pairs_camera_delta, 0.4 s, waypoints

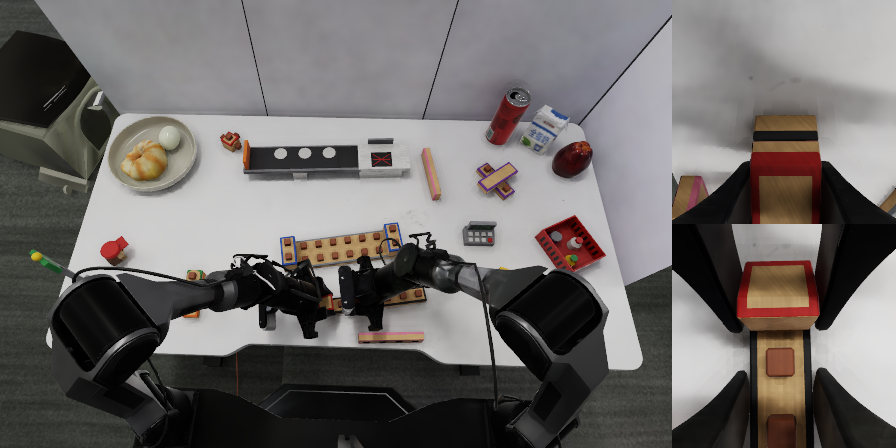R 28 161 850, -48 43 76, -13 -90 42, 31. L -19 161 835, 51 30 81, -12 -90 41, 31. Camera 859, -1 -42 -91

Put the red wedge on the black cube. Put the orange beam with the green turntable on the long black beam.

R: position x=+0 y=+0 z=+0 rotation rx=+0.1 ry=+0.0 rz=-0.1 grip=-31 | L: grip=-31
